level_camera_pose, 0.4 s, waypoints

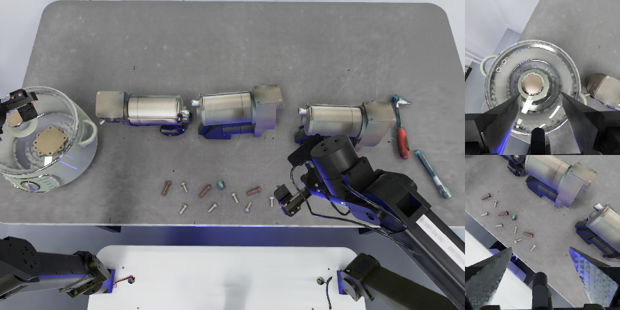R 135 646 198, -32 85 41, 78 -1 63, 88. L -473 627 322, -16 89 42, 90 -4 43, 65. Camera 861, 0 94 35, 100 0 0
R534662299468585541578499563088 L382657330484589542590496543065

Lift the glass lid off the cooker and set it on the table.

R531659299473591532575500566088 L375661334484595528587500550064
